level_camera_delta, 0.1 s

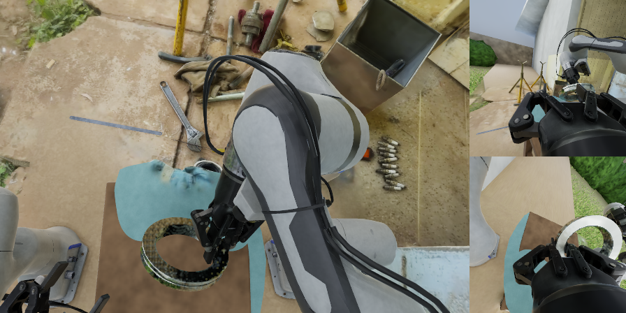R 22 565 -6, -26 62 -74, -88 -47 -9, 24. L -162 478 -40, 53 -12 84, 83 -13 -54, 75. Camera 1016, 9 95 29, 100 -10 0

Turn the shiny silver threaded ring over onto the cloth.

R489483507524485504476 L495530493501499514501
